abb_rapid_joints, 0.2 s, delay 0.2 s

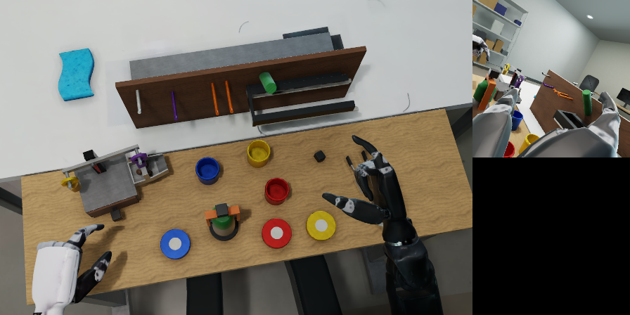R joints -3 -9 0 -15 8 -12 5, 399 -140 205, 38 89 24, 77 -45 45, 92, tips 6 75 176, 8 181 181, -6 95 121, -25 98 124, -43 98 120. L joints 11 34 10 -31 26 0 -10, 349 271 120, 46 -68 -58, 83 8 56, 42, tips 4 109 165, 5 174 168, 14 112 108, 34 115 106, 51 120 104. Camera 182 60 1021, 31 -4 -95, -13 -99 0
T_ROB_R: MoveAbsJ [-3.1,-8.6,-0.3,-15.1,7.7,-11.6,5.2], vmax, fine, tool0;
T_ROB_R: g_MoveTo 92.0;
T_ROB_R: Set_thumb [6.3,74.7,176.3];
T_ROB_R: Set_index [7.7,181.0,181.5];
T_ROB_R: Set_middle [-6.4,94.5,120.7];
T_ROB_R: Set_ring [-24.5,97.9,123.8];
T_ROB_R: Set_little [-42.9,98.3,119.8];
T_ROB_L: MoveAbsJ [10.9,34.3,9.8,-31.3,26.1,0.3,-10.4], vmax, fine, tool0;
T_ROB_L: g_MoveTo 42.2;
T_ROB_L: Set_thumb [4.3,108.6,164.5];
T_ROB_L: Set_index [5.0,174.3,167.9];
T_ROB_L: Set_middle [13.8,112.1,108.0];
T_ROB_L: Set_ring [34.4,115.3,105.9];
T_ROB_L: Set_little [51.3,119.6,104.3];

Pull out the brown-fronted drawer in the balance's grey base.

T_ROB_L: MoveAbsJ [9.7,36.0,6.8,-33.2,42.7,-1.7,-9.6], vmax, fine, tool0;
T_ROB_L: g_MoveTo 39.4;
